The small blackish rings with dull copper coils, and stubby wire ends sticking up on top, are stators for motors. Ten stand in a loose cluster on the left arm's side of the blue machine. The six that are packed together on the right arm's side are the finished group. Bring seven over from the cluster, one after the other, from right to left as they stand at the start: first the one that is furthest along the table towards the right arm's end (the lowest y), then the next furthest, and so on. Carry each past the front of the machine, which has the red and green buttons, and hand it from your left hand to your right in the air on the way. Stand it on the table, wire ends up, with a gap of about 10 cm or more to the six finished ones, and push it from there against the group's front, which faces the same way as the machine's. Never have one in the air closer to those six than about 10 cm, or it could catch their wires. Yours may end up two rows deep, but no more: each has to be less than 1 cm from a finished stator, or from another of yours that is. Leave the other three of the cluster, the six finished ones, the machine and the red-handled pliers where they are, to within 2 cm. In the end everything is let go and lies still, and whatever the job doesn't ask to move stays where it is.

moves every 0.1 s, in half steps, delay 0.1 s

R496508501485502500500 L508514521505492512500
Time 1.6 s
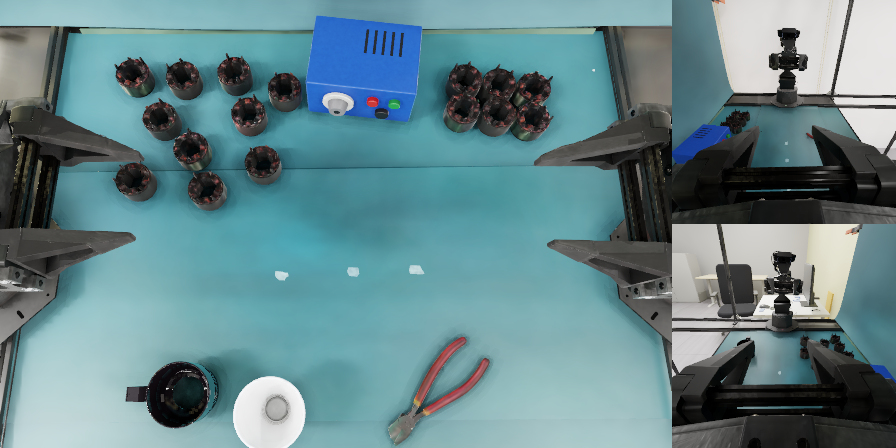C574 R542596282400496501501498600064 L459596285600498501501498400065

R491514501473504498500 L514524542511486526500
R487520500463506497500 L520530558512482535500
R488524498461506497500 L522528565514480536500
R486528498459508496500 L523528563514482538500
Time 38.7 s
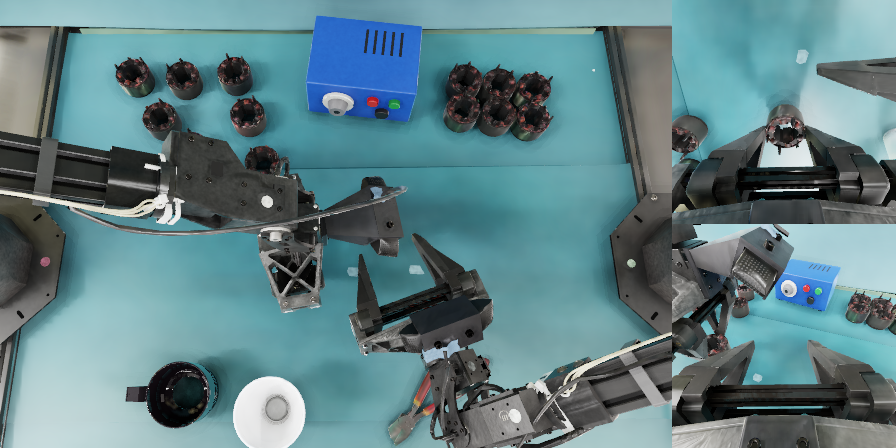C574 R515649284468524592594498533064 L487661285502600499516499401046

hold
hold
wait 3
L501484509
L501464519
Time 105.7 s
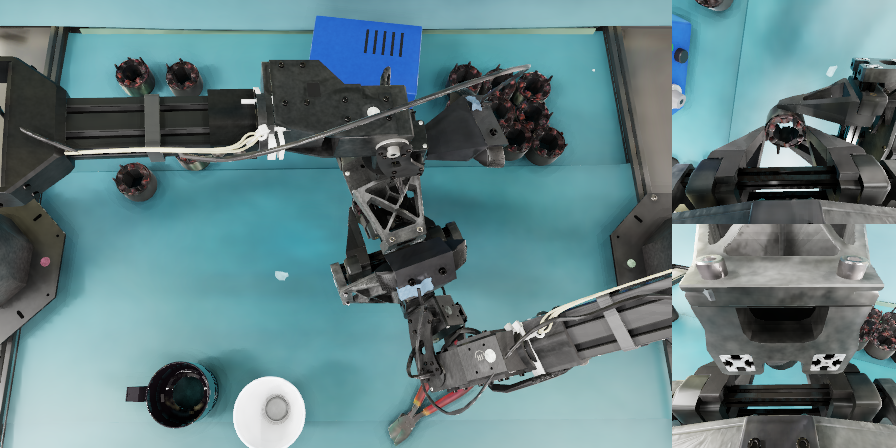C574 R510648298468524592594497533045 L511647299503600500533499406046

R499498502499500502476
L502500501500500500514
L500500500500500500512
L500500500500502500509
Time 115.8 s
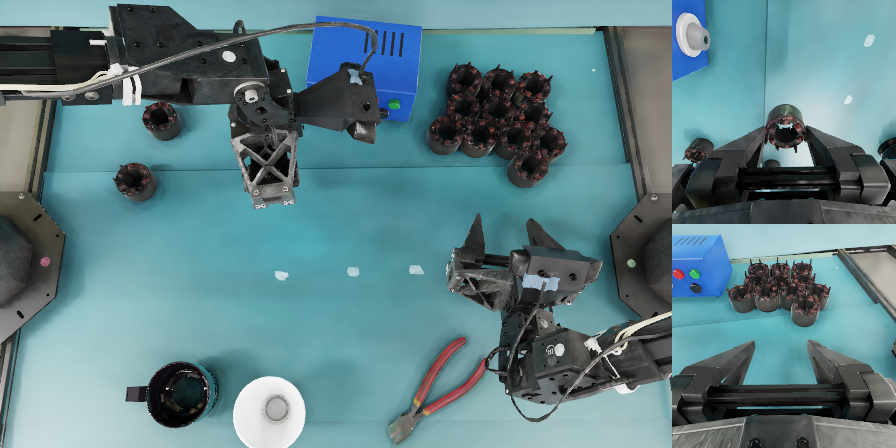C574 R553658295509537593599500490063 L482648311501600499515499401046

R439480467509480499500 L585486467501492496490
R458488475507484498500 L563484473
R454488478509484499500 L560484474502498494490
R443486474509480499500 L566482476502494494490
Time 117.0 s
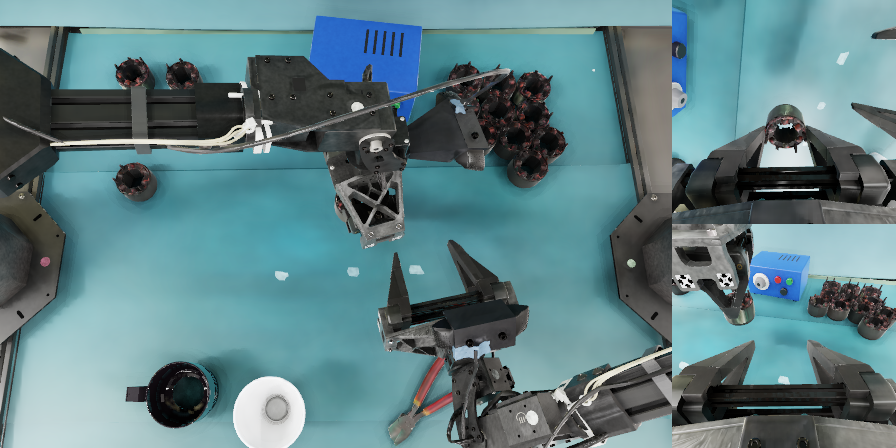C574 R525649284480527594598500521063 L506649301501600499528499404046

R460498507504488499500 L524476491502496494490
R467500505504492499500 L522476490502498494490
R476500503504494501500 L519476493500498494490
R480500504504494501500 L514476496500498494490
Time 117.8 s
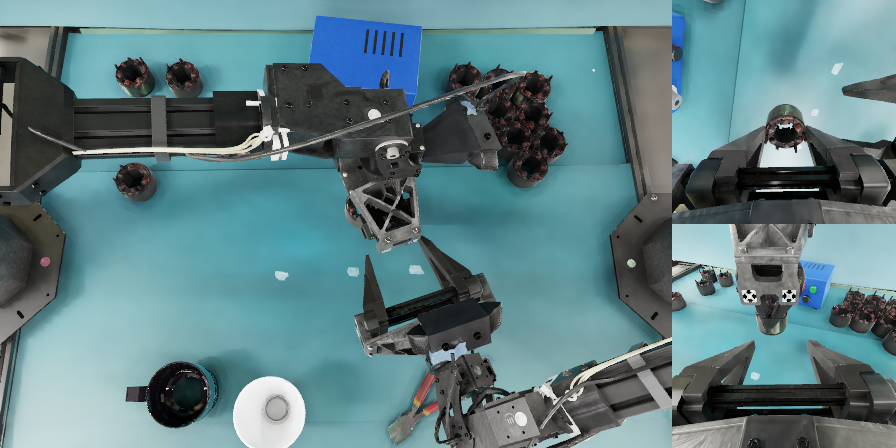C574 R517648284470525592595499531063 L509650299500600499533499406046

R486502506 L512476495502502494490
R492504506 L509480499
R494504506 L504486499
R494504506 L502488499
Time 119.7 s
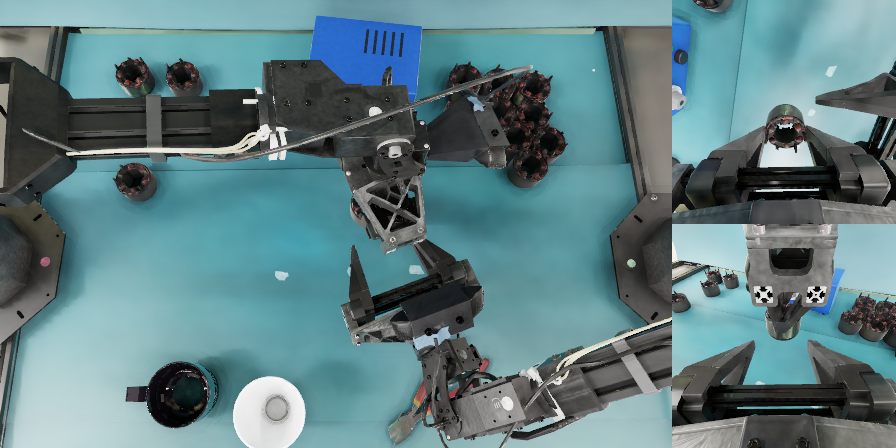C574 R512648289468524592594498534063 L511647299503600500533499405046

R487496557
R491496543
R497494524
R503494509
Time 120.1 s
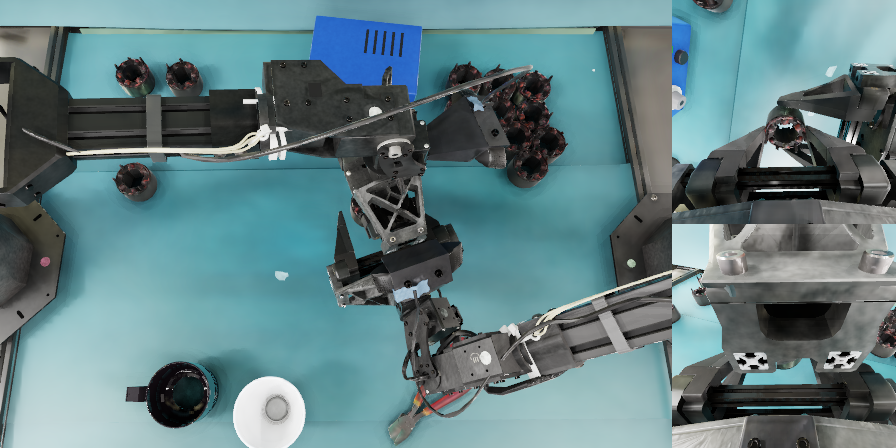C574 R509648298469524592594498533063 L511647299503600500533499405046

R506494500
R506496500
R506496500
R506494500
R504494499500500500460
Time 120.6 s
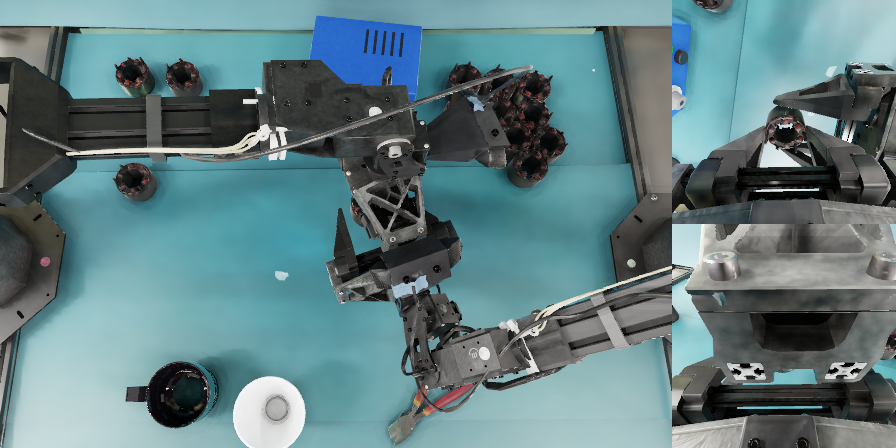C574 R509648299468524592594498533063 L511647299503600500533499405046

R502496499500500500460
R501498498500500500471
R501498498501500502477
R501498498499500502477
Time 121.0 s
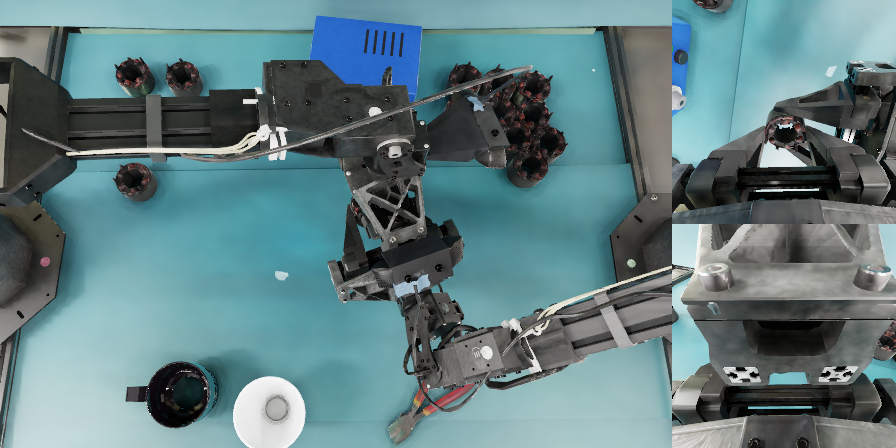C574 R510648299469524592594498533044 L511647299503600500533499405046

R500498500500500500477
L500500500500500500514
L500500500498500499512
L499500502500500500509
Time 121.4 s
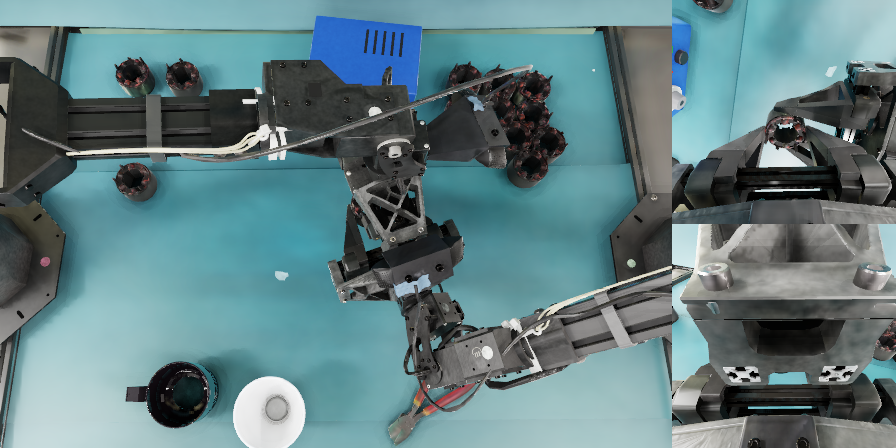C574 R510648299469524592594498533044 L511646299503600500533499406056

hold
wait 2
R501508498 L499488502
R500518500 L499476502
R501528498 L498456506
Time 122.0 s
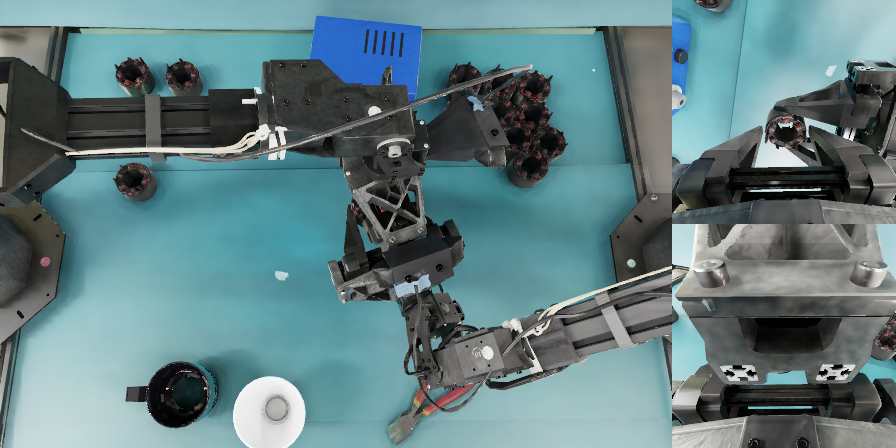C574 R510648299468524592594499533044 L510646299502600500533499406056

R501538498 L503442505
R515536492 L492450520
R529528488 L477464533
R540524487501502498490 L459478552
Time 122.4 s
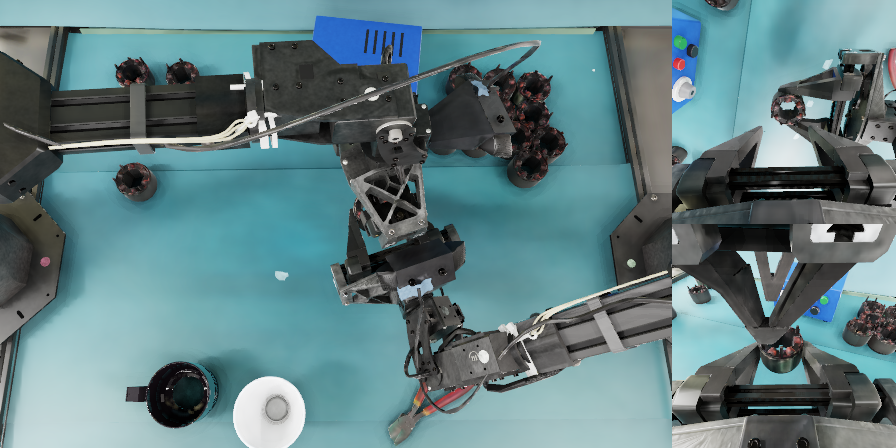C574 R511651298468524592594499533044 L509639299502600500532499405056

R545520489501506498490 L445490565
R540514493501508498490 L450494556
R538510499501510498490 L448500555500498500507
R539510501500514500490 L443508552500500500507
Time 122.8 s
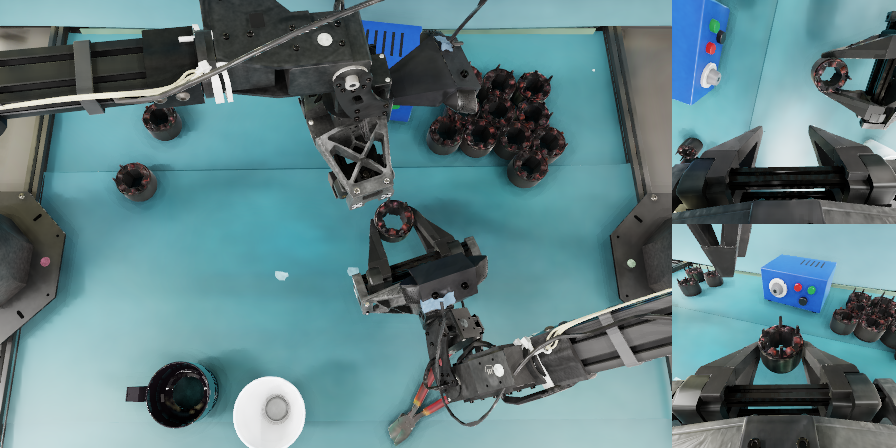C574 R518654296471524593595498530044 L501636308503600500533499405058

R539508503500516500490 L438512554
R529506500500510500490 L454510542
R529506502498510499490 L454510542
R534506504498514499490 L446512546
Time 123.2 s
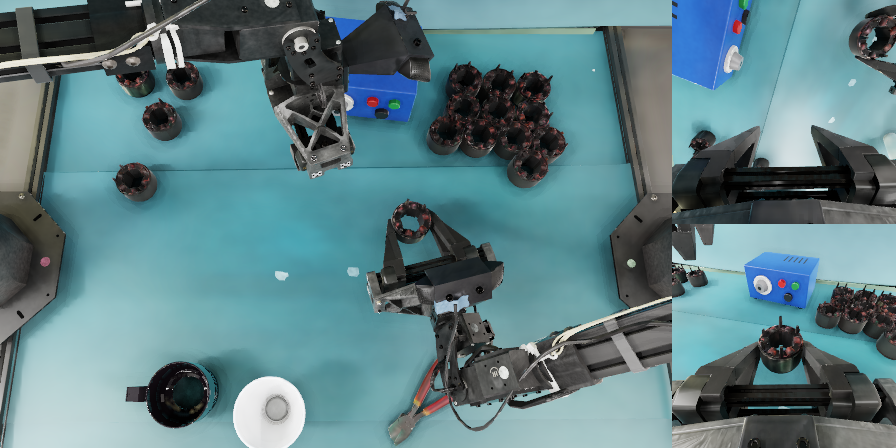C574 R524655296478525594597498523044 L490636317503600500532499405063

R538506505498516499490 L438514552
R530506505500512500490 L455512545
R530506505500512500490 L454514542
R534506506500514500490 L445518542
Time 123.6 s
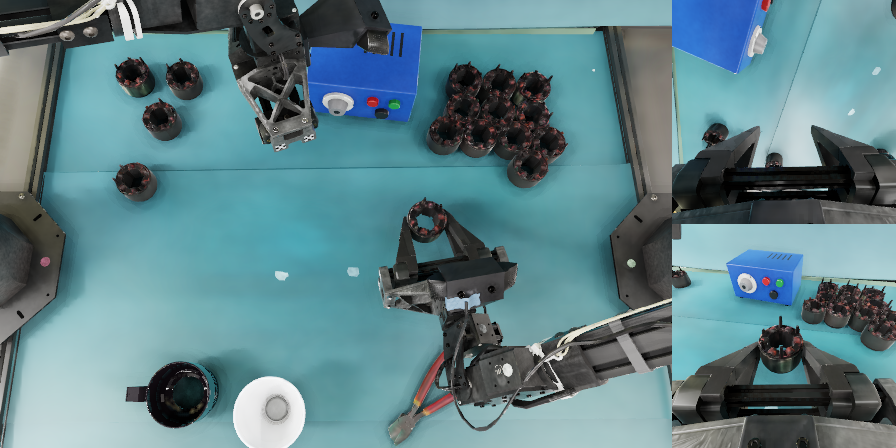C574 R528655296485526595599499516044 L482637324504600500533499405063

R540508506500514500490 L436518552
R530506505501510498490 L451516544
R530504505501510498490 L454514542
R536506507498514499490 L447516543
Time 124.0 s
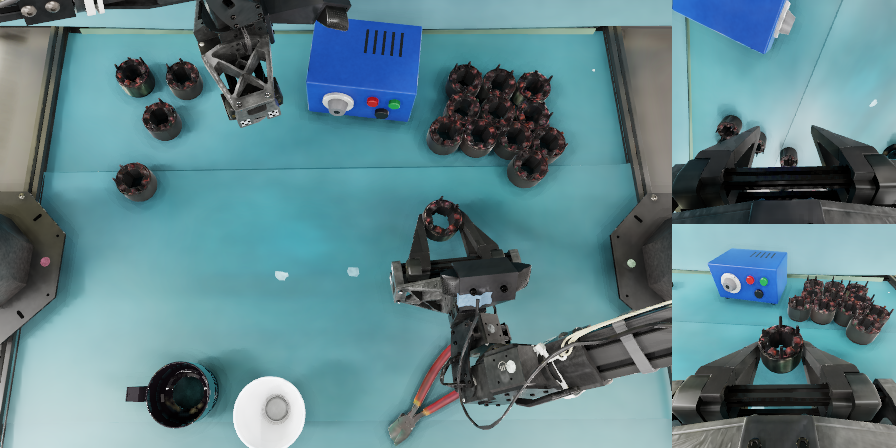C574 R533656297492526596600499509044 L473638331504600501532499405063

R540506506498516499490 L437518550
R530506505500512500490 L452516542
R532508505501512498490 L452518540
R536510505501514498490 L447518543
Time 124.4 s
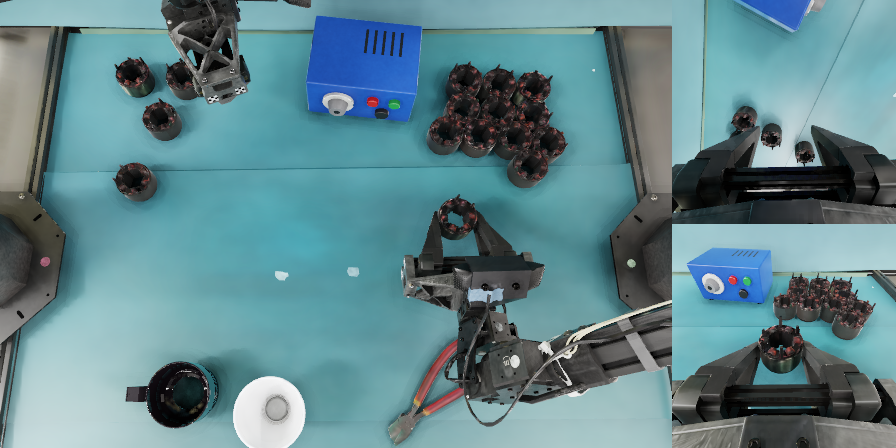C574 R538657297499527596600499502044 L464639339504600501532500405063

R542512506501516498490 L436520552
R530510505501512498490 L450516541
R530514505501512498490 L453524538
R534518506501514498490 L450532539
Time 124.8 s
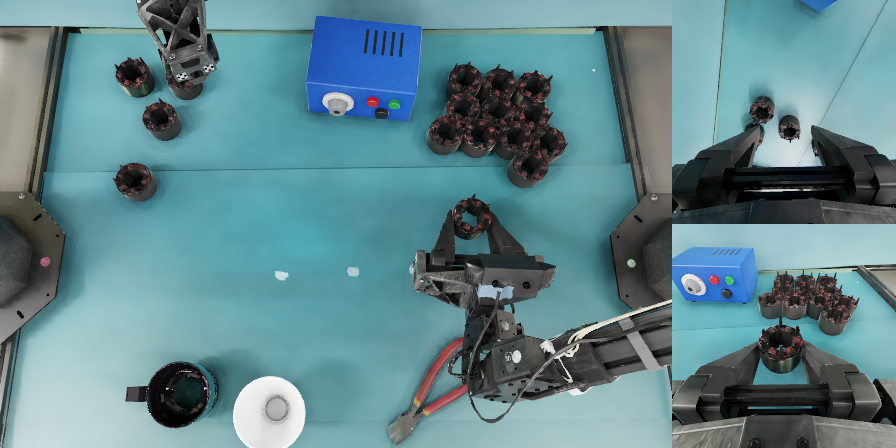C574 R544658298506528596600500494044 L454640347504600501532500405063

R538522507501514498490 L445534544
R531522507501512496490 L454528536
R527528508500512494490 L470538522
R524534509502512494490 L483546514
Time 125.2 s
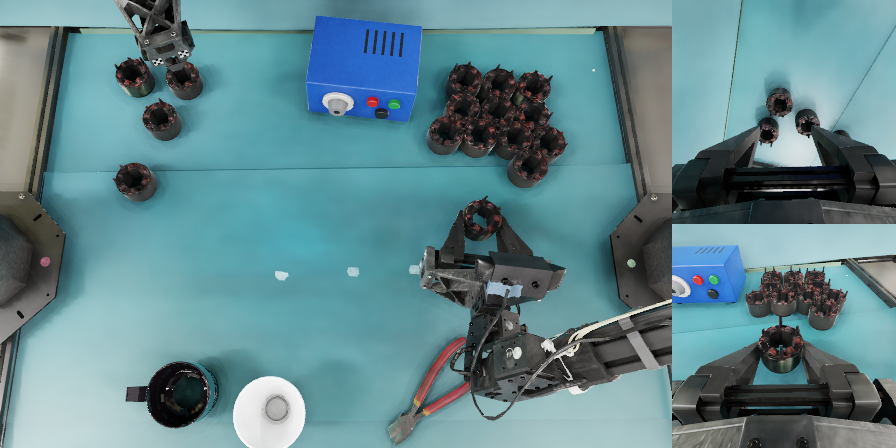C574 R547659298511529595599501488044 L446643353504600502533500405063

R522534509502512494490 L488550507
R519532508501512496490 L488550507494498505500
R516526509501512496490 L488548507494498505500
R510522507499508498490 L491540503494498505500
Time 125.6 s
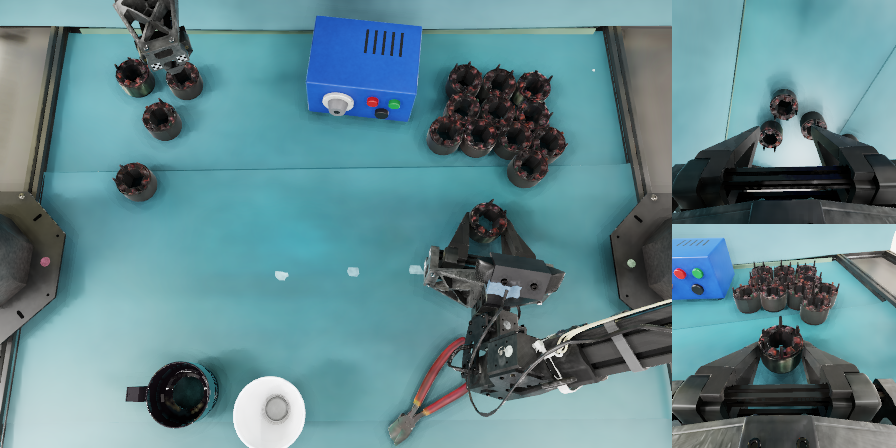C574 R550663298516529594599499483044 L445647354504600502532501405063

R506520506501508498490 L493538502493500504500
R505520506501508498490 L496540501493500504500
R506520506501510496490 L494540500494498505500
R506520506501510496490 L494540498495498503500
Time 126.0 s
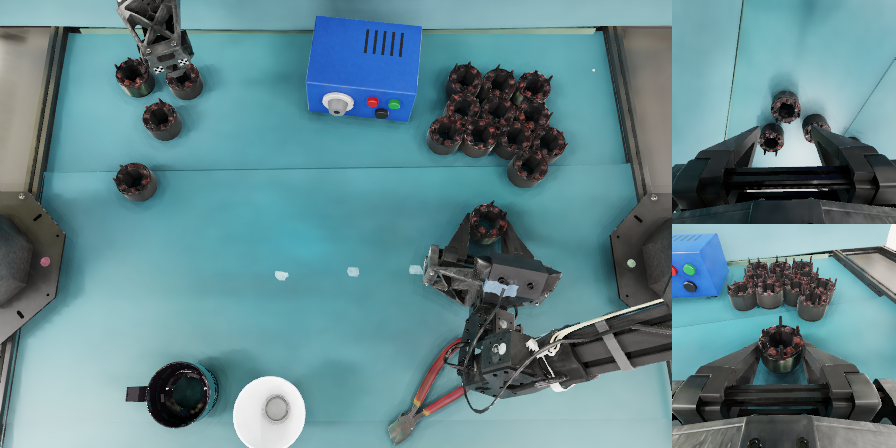C574 R551665298519530593598499480044 L445650355504600502532501405063

R506518506501508498490 L494538498495498503500
R505514506501506498490 L494532498494500505500
R505512506 L494528498494498505500
R505512506 L494526498494498505500
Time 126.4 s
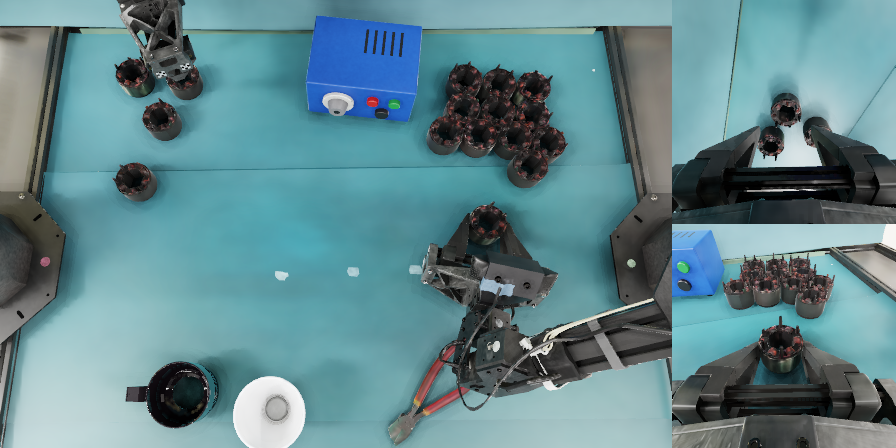C574 R551666298521530593598499478044 L445652355505600502532501405063

R505510506 L495524496493498504500
R505510506 L494522498494498505500
R503508505 L494522498494498505500
R503504503 L496518499
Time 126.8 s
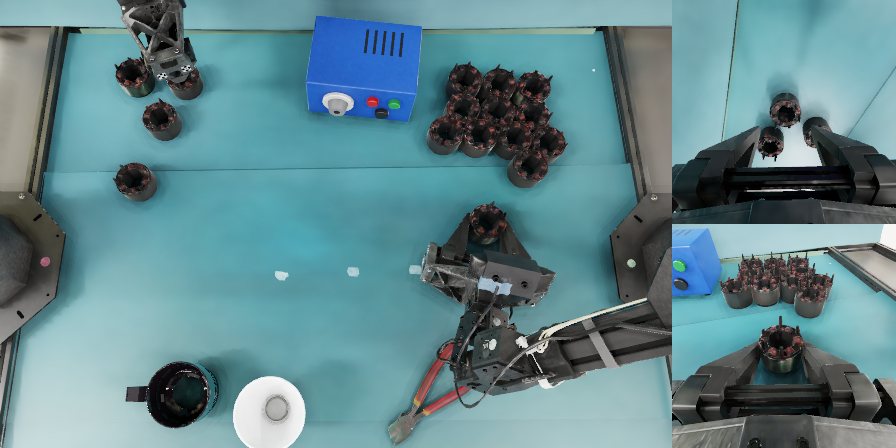C574 R551667298523530593597498477044 L444653355504600501532500405063

R501502502 L498510499
L498504501
hold
hold
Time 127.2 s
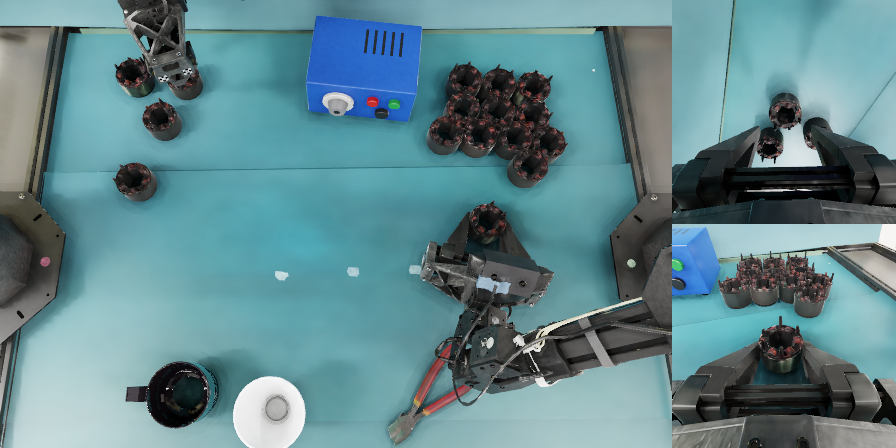C574 R551667299523529593597498476044 L444655355502600500533499405063

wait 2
R500500500500500500517 L500518500
R500500500500500500517 L499534502
R501500498500500500513 L498548499
L497552497
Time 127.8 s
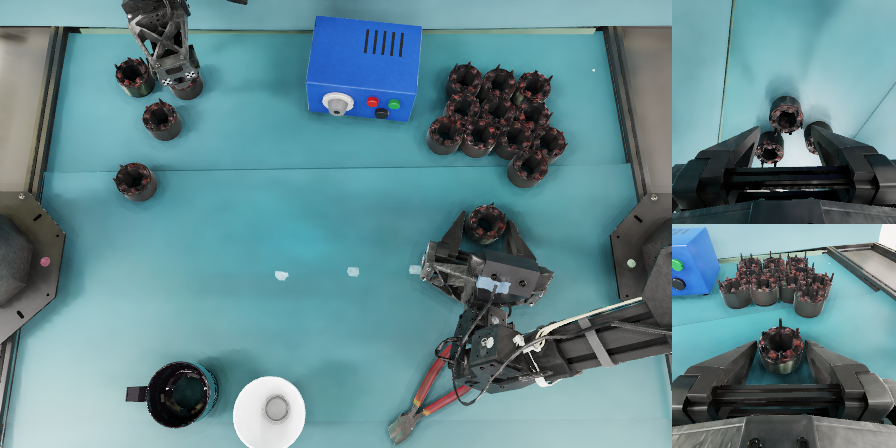C574 R551667299523529593597498476059 L444659355503600500533499406063

R496498480494498500500 L497540497
R489498459487500502500 L497530497
R487496448482500505500 L497516497
R485492447481498507500 L499508498
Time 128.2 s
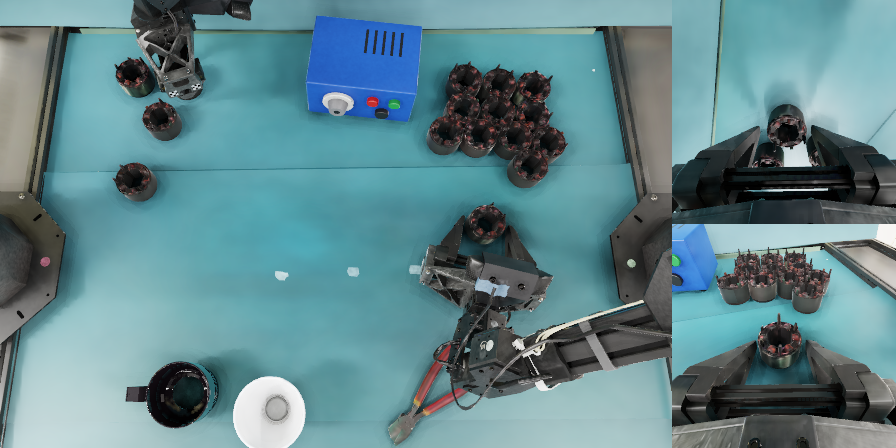C574 R551667296525532591597497475059 L444665355503600500533499406063

R488492465486498506469 L497504497
R493494481493498504469 L499504498
R495496490495498503482 L497504497
R497496491 L497504497
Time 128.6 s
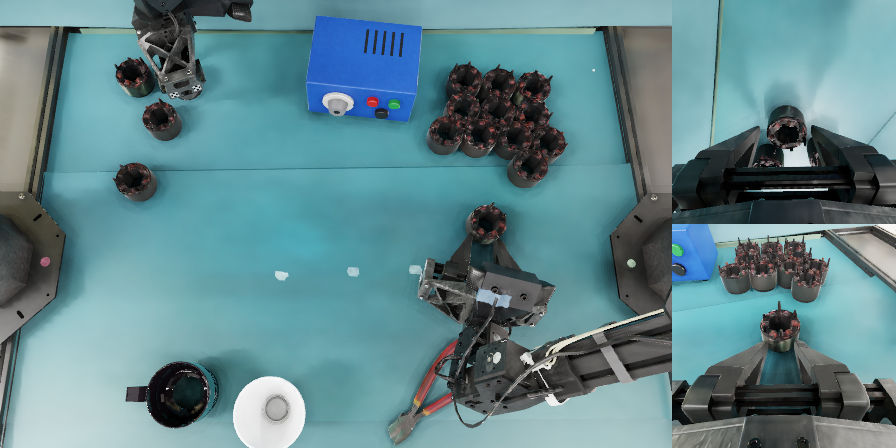C574 R550667292524538589597498475030 L444665355503600500533499406063

R497496491 L497502497
R496496493
R496496493
R501498502 L500500500500502500495
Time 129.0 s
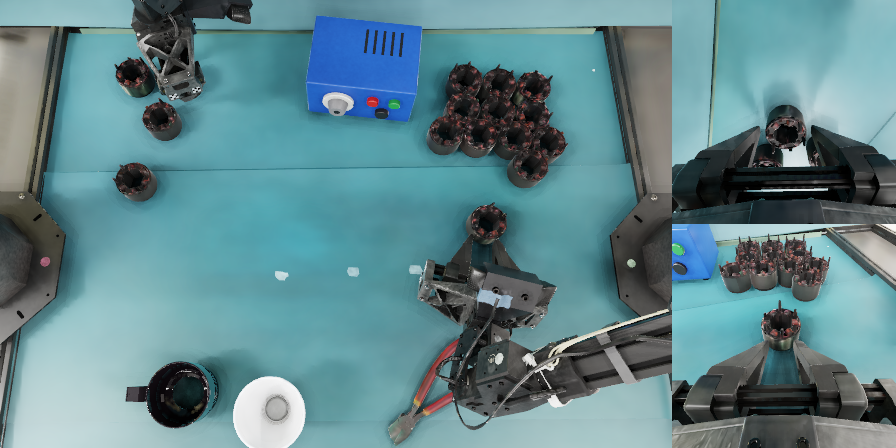C574 R550667291523539589597498475029 L444666354502600500533499406063

R507498511 L500500500501502498495
R513500519 L501498502501500498491
R518500524 L501498502501500498493
R519500539 L500498500500500500464
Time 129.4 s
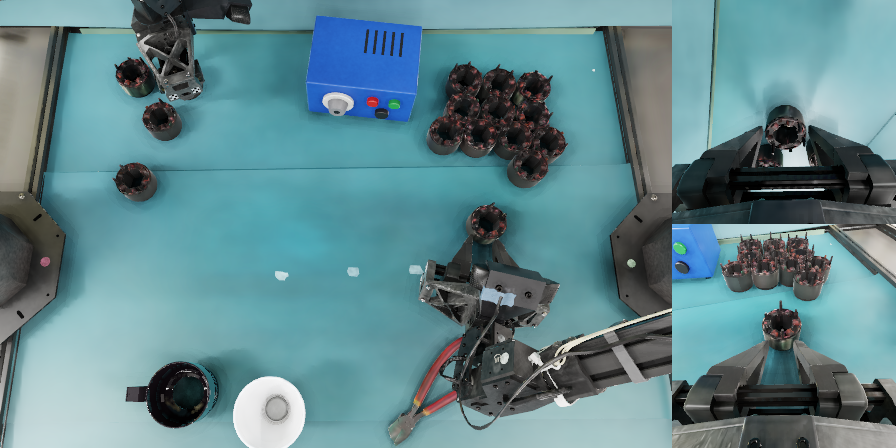C574 R550666291522541589597499477029 L444666354503600500533499406055

R521500554 L500498500500500500467
R523502568 L502498501500500500476
R523502574 L500498500500500500476
R525502575 L500490500500500500476
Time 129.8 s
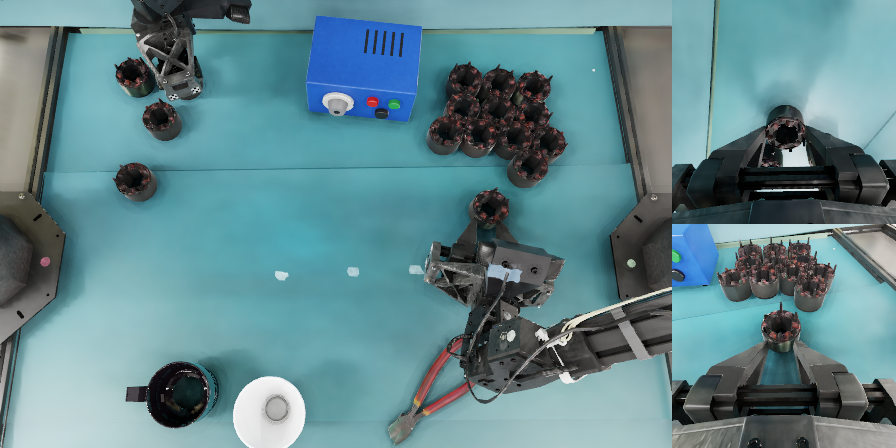C574 R551666298520541589598499478030 L444666354503600499533499406045

R527502575 L501482502
R527502571 L501466502
R526502566 L506452506
R522502551 L506438508
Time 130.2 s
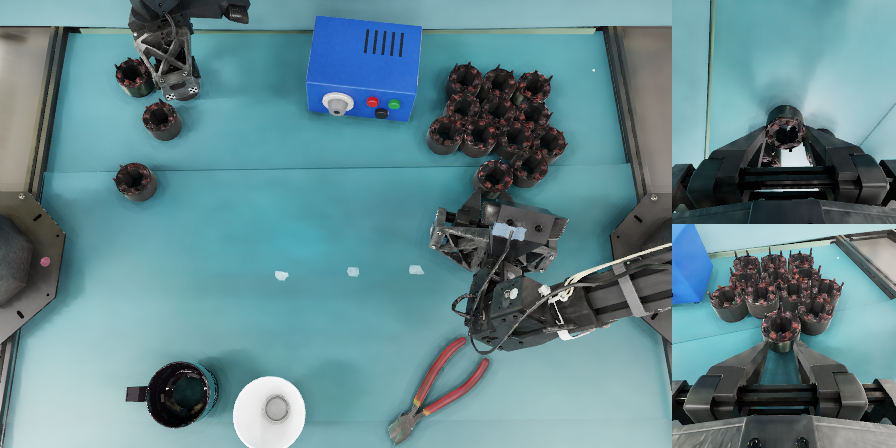C574 R554666309521541589597499478029 L443664353501600498533497406045

R519502539 L506430508
R518502524 L512420502
R516502517 L519414493
R511498499 L539432476
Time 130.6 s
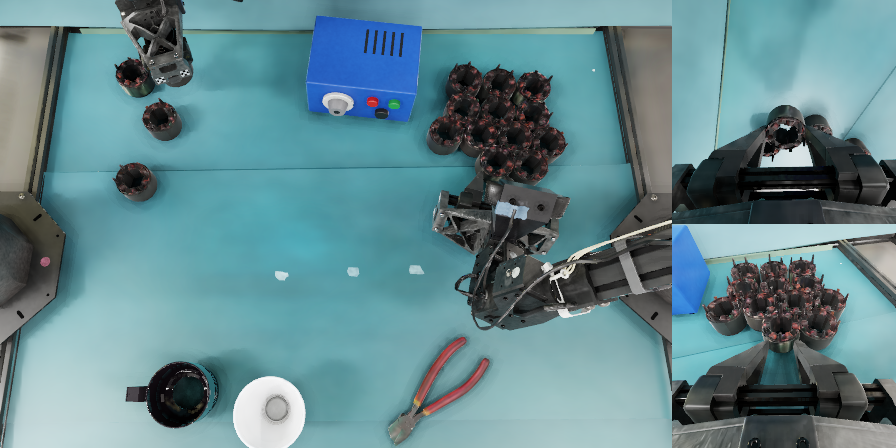C574 R555666314521541589598499478029 L443652353502600498534497406045

R508492486 L561452458
R505490476 L568468454
R491484460503496497500 L573476451503504497490
R476480447504492499500 L571484451
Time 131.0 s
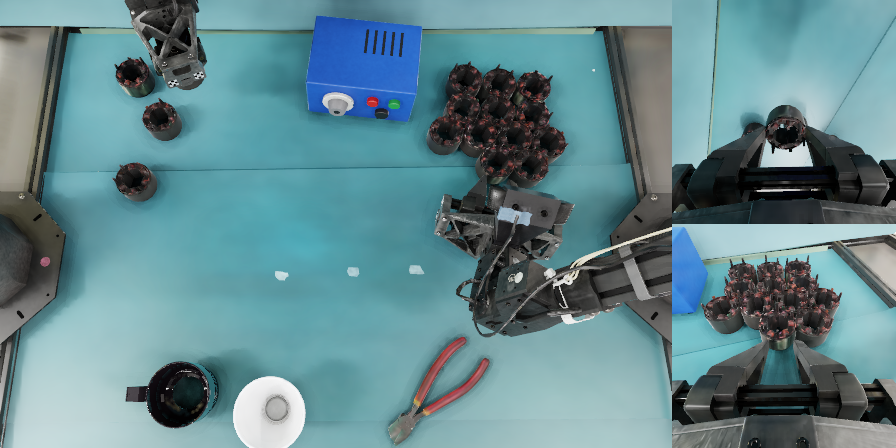C574 R555665311522540589597498477029 L451647347501600498534498406045

R473478444504488499500 L569490452
R463474443506484500535 L571494451
R454472446508480500535 L572496449
R449472447508478500522 L570498448
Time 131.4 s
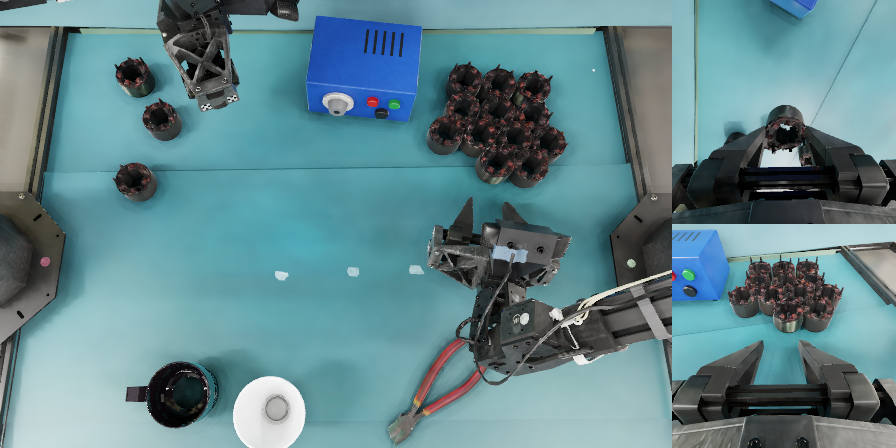C574 R550661301514538591599499485051 L461646338502600499534498406045

R444472450508476500500 L572498449
R439470452508476500500 L572498449
R437472454511476499500 L570500448
R433474461511474499500 L572498449
